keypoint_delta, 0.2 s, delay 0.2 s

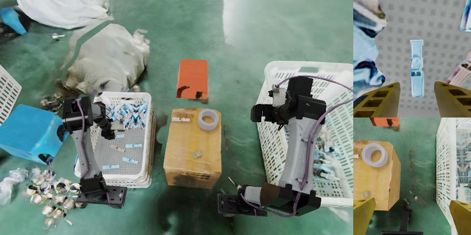R 360 642 404, 3 89 46, 100 1 -7, 94. L -372 1086 553, 17 99 2, 15 0 -99, 42. Camera 1252, 1 85 53, 100 -1 0

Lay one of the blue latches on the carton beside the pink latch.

R500500500 L497520497501499495498500503
